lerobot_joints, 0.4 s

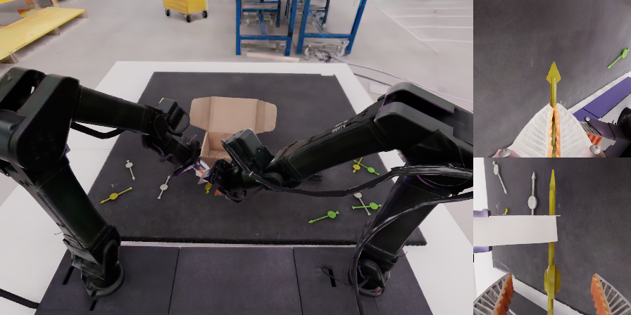R joints 61 92 39 10 -6 70, 210 67 110, 33 68 -66, -5 -69 -73, 55. L joints -19 91 49 -31 41 -26, 252 79 111, -3 -69 -72, 0 -72 69, 2. Camera -220 2 629, 72 0 -69, 0 -100 0
{"right_j1.pos": 61.4, "right_j2.pos": 91.8, "right_j3.pos": 39.4, "right_j4.pos": 10.3, "right_j5.pos": -5.9, "right_j6.pos": 70.1, "right_grip.pos": 61, "left_j1.pos": -18.8, "left_j2.pos": 90.5, "left_j3.pos": 48.6, "left_j4.pos": -30.6, "left_j5.pos": 40.8, "left_j6.pos": -25.6, "left_grip.pos": 2}

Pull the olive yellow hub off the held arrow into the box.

{"right_j1.pos": 61.3, "right_j2.pos": 92.6, "right_j3.pos": 39.6, "right_j4.pos": 11.3, "right_j5.pos": -5.8, "right_j6.pos": 70.2, "right_grip.pos": 60, "left_j1.pos": -18.8, "left_j2.pos": 90.5, "left_j3.pos": 48.6, "left_j4.pos": -30.6, "left_j5.pos": 40.8, "left_j6.pos": -25.6, "left_grip.pos": 0}
